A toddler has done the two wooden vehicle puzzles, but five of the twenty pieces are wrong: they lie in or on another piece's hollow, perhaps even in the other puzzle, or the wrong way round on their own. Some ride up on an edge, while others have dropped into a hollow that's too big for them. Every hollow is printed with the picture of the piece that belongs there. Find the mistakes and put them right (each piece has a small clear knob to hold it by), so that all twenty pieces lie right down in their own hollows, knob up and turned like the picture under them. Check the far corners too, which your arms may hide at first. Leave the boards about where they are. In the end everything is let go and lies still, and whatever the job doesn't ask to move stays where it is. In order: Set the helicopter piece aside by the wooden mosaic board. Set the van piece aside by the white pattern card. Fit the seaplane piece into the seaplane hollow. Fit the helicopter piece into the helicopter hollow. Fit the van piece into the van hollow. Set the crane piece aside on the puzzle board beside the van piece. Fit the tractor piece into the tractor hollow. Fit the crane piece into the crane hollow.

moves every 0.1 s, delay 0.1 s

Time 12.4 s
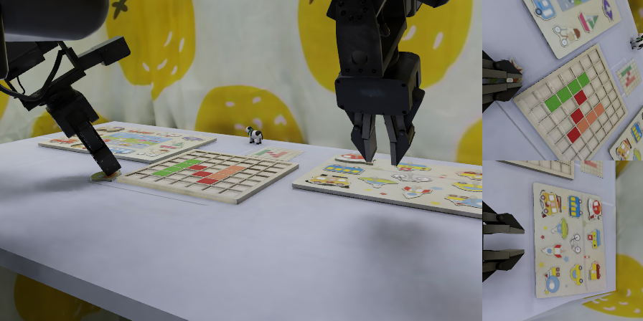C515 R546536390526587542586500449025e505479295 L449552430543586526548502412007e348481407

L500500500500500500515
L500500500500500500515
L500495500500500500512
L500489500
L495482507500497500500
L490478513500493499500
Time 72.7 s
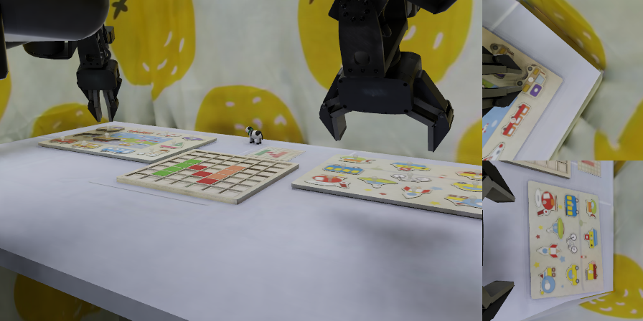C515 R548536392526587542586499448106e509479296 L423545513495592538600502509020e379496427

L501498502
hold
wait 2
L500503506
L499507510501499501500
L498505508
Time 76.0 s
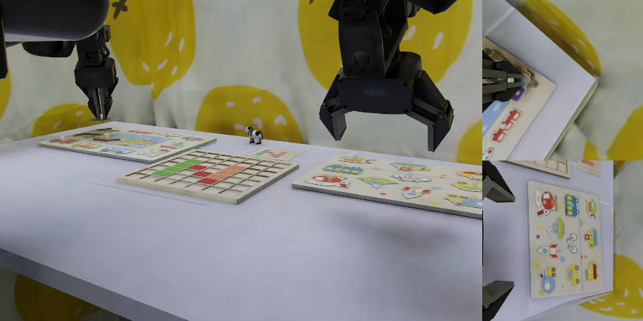C515 R548536392526587542586499448106e509479296 L419544514493592538599502512007e379496429

L489503478
L491502483
L495501489
L497504493499499500493
L497506494
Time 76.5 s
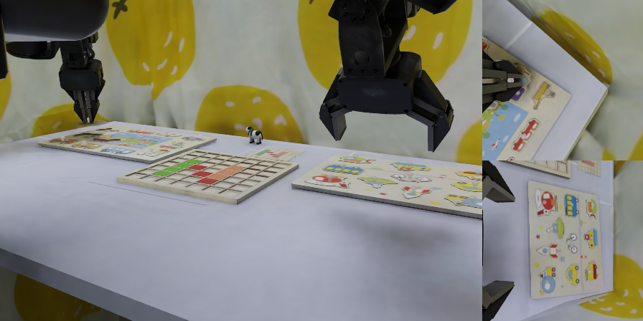C515 R548536392526587542586499448106e509479296 L415544506493592538599502512007e374496420

L496507494e491498495
L497506495e491497495
L498505495
L499506497
L499507499
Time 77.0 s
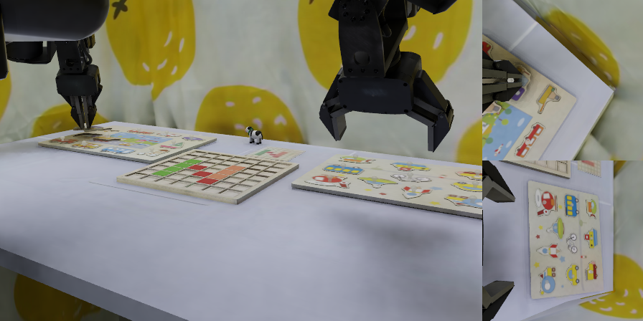C515 R548536392526587542586499448106e509479296 L414547504493593537599502513007e372496418

L500506499
L500503499
L500501499
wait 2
L499503499
L499504499
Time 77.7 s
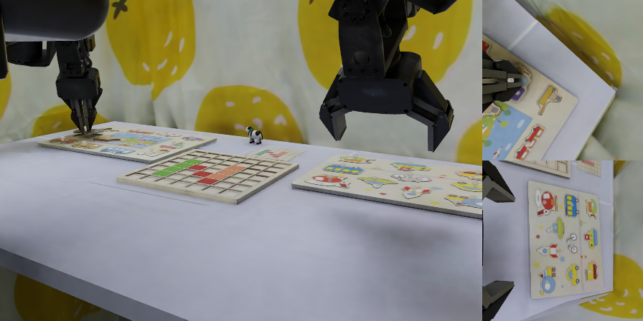C515 R548536392526587542586499448106e509479296 L414549504493593537599502513007e372496418

L499504499
L499503499
L499502499
L499502499
L500502500
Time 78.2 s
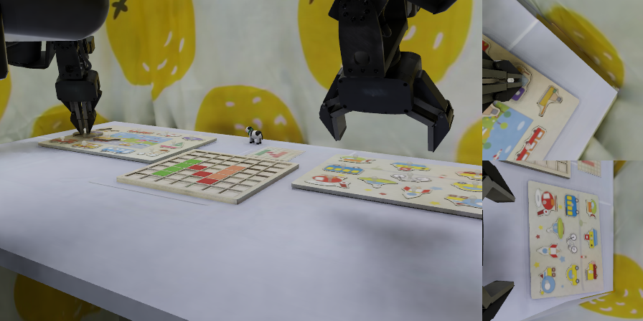C515 R548536392526587542586499448106e509479296 L414550504493593537599502513007e372496418

L500503500
L500503500
L500503500
hold
hold
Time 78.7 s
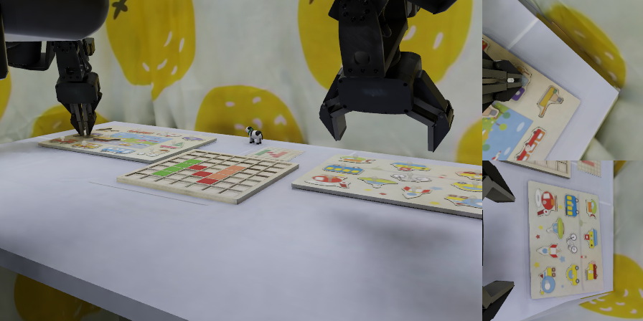C515 R548536392526587542586499448106e509479296 L414551504493593537599502513007e372496418

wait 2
L500500500500500500515
L500499500500500500515
L500494499500500500512
L501488499
L509484490503503500500
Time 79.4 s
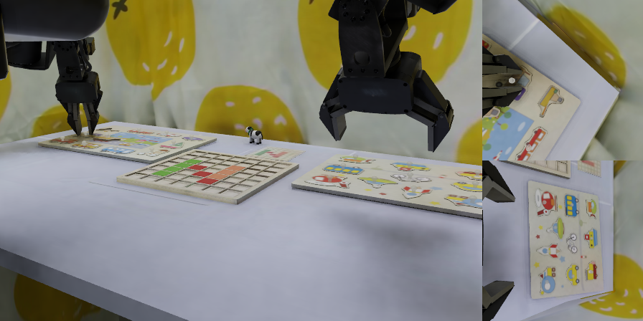C515 R548536392526587542586499448106e509479296 L414550503493593537599503513020e372496417

L517483481506505500500
L522490473506506500500
L520495475505506500500
L517498478503505500500
L514498483503504500500
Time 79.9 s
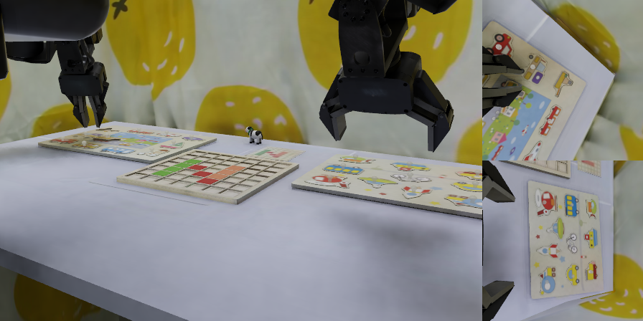C515 R548536392526587542586499448106e509479296 L422544494496589545600502505020e371496409

L512499486503503499500
L508499490
L506499492501502500500e494497498
L505499494e493497499
L505499494501502500500
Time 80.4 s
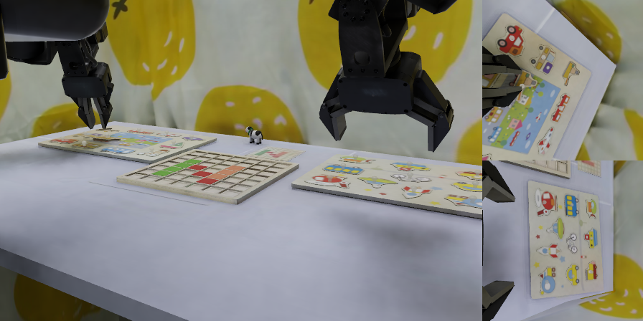C515 R548536392526587542586499448106e509479296 L426544489498588548600501501020e370496405

L505499494
L504499494502502500500
L505499494
L504499494
L502499497
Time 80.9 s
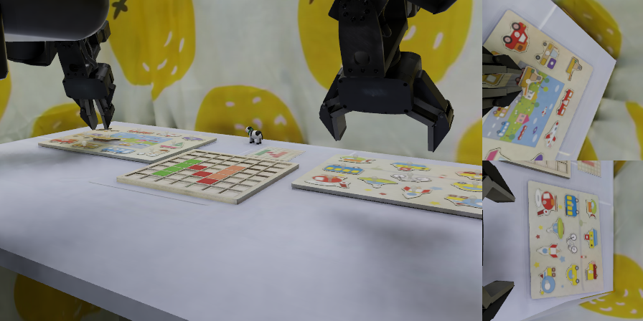C515 R548536392526587542586499448106e509479296 L428544486499587550600502499020e368495403

hold
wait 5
L500504507
L501507512
L500505510
L500504509
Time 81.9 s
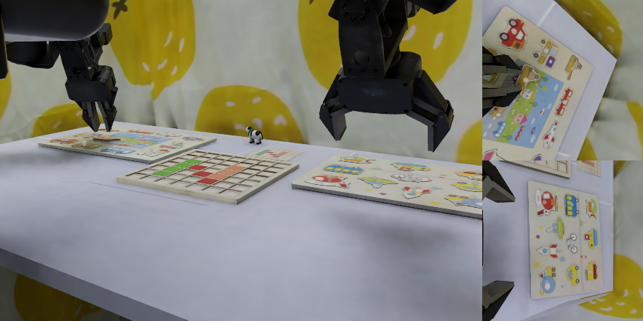C515 R548536392526587542586499448106e509479296 L429545488499587550600501499020e369496405

L500506510
L500506510501500501500
L500505508
L501504507
L500503506
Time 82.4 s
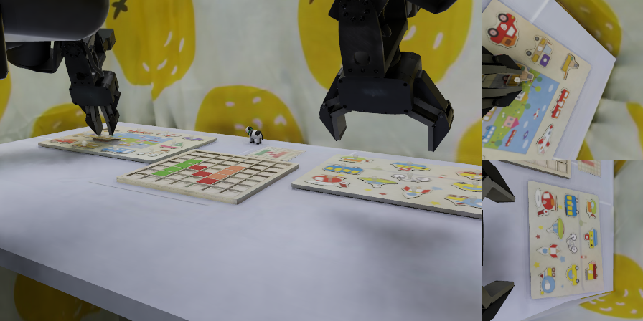C515 R548536392526587542586499448106e509479296 L429548491499586551600502499020e370496407

L500503506
L500505505
L499504504
L499502502500500500480
L500500502500500500480
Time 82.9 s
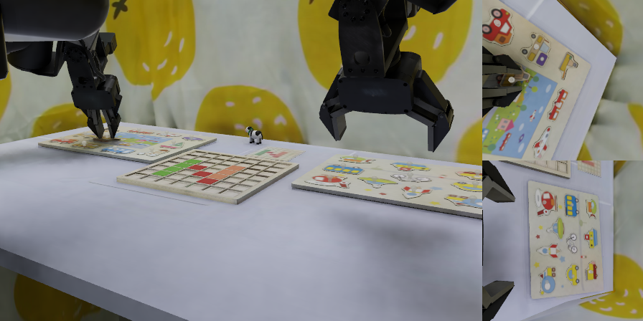C515 R548536392526587542586499448106e509479296 L429550493499586551600502499016e371496408

L500500502500500500488
L500500501500500500494
L500500501500500500494
L500500501500500500494
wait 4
L500499500
L500497500
L499491501
L499485503
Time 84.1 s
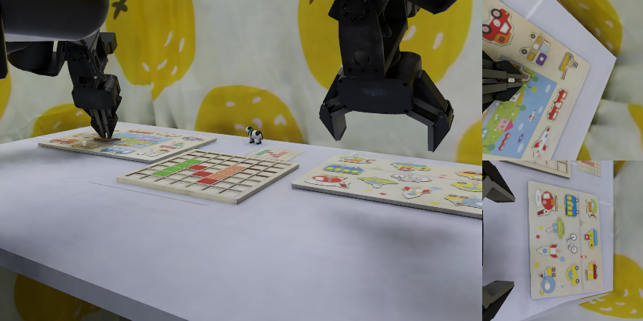C515 R548536392526587542586499448106e509479296 L429549493499586550600502499006e371496409

L496483514501501500494
L494484523
L490490533501502500494
L489496536501503500494
L489498534500503501494
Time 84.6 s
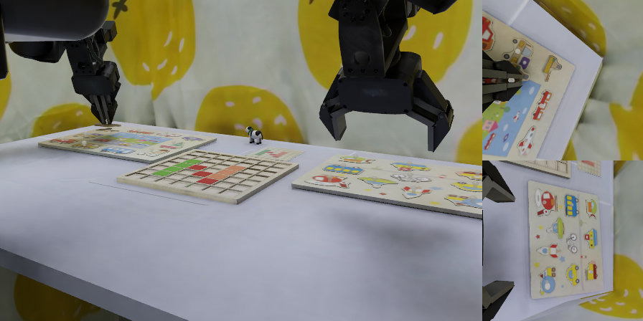C515 R548536392526587542586499448106e509479296 L427544502501586551600502496006e370495416

L491499529500503500494
L493500526
L492501522500501501494
L494500518
L497500511500501500494
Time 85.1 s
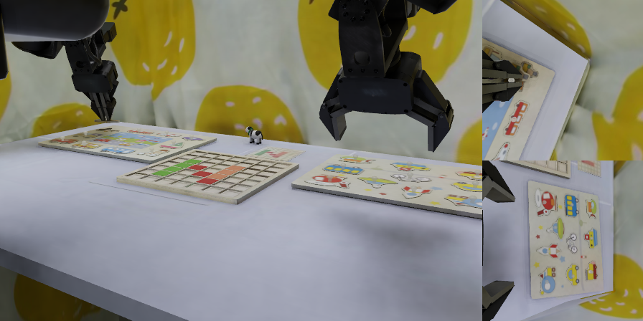C515 R548536392526587542586499448106e509479296 L423544515502586550600502492006e369493427

L498503507
L498506506
L498506506
L499506505500501500494
L499505504
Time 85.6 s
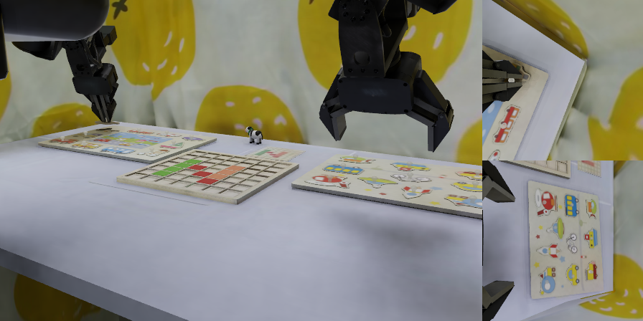C515 R548536392526587542586499448106e509479296 L422546519503587550600502491007e370492430

L498505502
L499506501
L500505500
L500503499
hold
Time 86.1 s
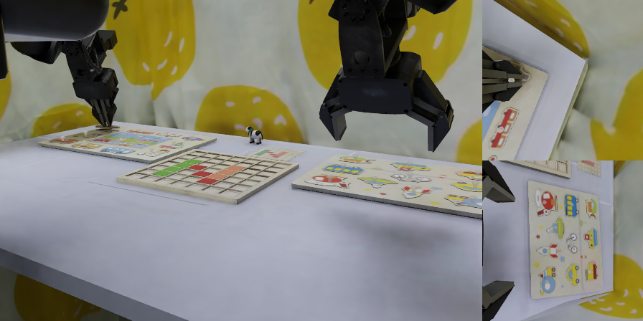C515 R548536392526587542586499448106e509479296 L422548519503586550599502490007e369491430

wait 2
L500502499
L499504499
L499504499
L500503499
L500502500
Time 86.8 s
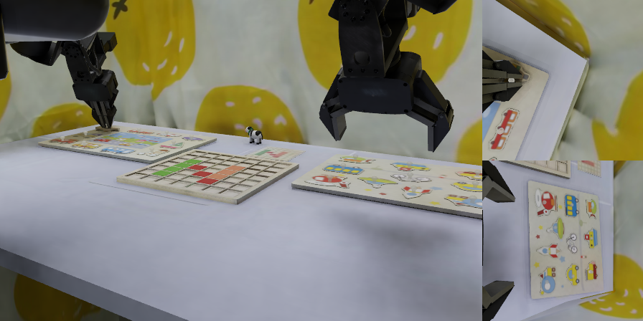C515 R548536392526587542586499448106e509479296 L422549519503586550599502490007e369491430

L500502500
L500502500
hold
L500502500
L500503500
